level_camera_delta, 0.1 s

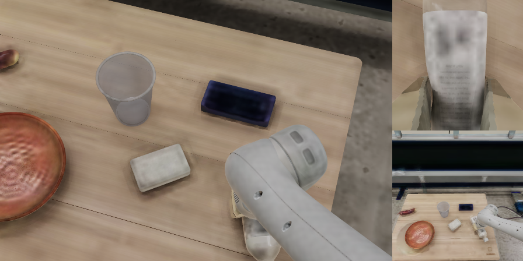R 107 929 346, -2 99 17, 100 0 9, 70. Camera 953, 0 88 47, 100 0 0

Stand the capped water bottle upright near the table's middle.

R494466501491501500486
